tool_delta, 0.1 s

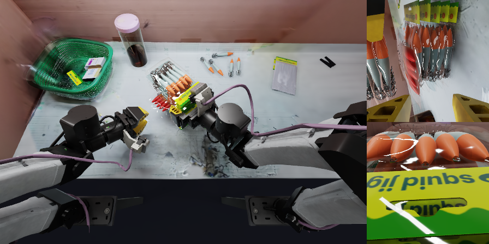R 6 425 273, -66 15 74, 75 0 67, 90. L -129 462 225, 69 41 60, -29 91 -29, 39. Camera 554, 0 91 42, 100 0 0

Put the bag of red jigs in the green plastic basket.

R498500499498500500487 L490483531505499502495
